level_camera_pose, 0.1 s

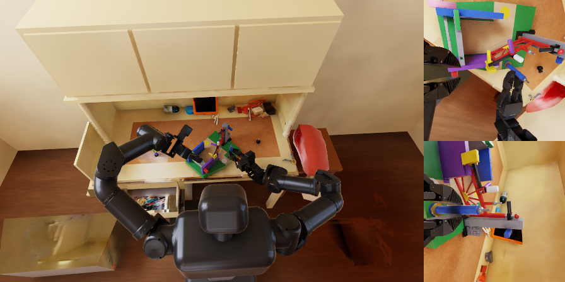R 103 1153 690, -57 27 78, 81 0 59, 17. L -82 1085 601, 65 76 0, 55 -46 -70, 17. Camera 1249, -1 83 55, 100 1 0
R526788422443527578581500559017 L479771400565576500555454430017

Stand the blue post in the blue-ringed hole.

R525788422458526587590500544000
